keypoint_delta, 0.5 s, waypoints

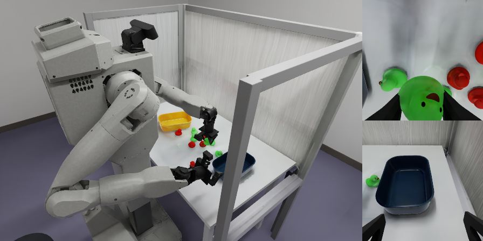R 161 780 729, 77 34 54, 58 -2 -81, 89. L 165 856 1025, 3 100 5, -68 -1 73, 43. Camera 966, 0 56 83, 100 0 0

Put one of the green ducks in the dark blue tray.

R500500500500500500500500500 L657510414535499484489498537
